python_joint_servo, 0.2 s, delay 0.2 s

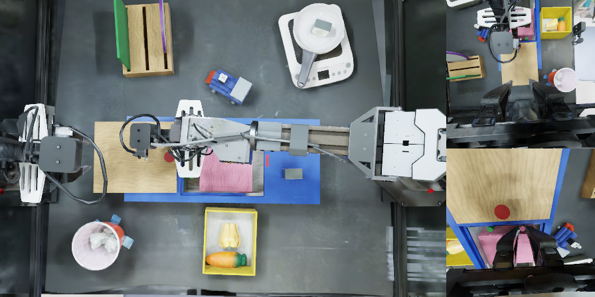R joints -6 34 -23 1 72 -4, 42 58 77, 0 9 -100, 100 -1 0, 13. L joints 2 -44 41 0 64 2, 7 240 224, 0 -48 -88, -100 2 -1, 35. Camera -17 -1 848, 6 -1 -100, 0 -100 1
right.servo_j([-0.097, 0.595, -0.398, 0.013, 1.262, -0.066])
right.gripper.move(0.013)
left.servo_j([0.034, -0.771, 0.715, -0.007, 1.121, 0.043])
left.gripper.move(0.035)

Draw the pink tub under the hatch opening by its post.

right.servo_j([-0.091, 0.620, -0.433, 0.015, 1.258, -0.062])
right.gripper.move(0.026)
left.servo_j([0.026, -0.739, 0.716, 0.002, 1.116, 0.036])
left.gripper.move(0.034)
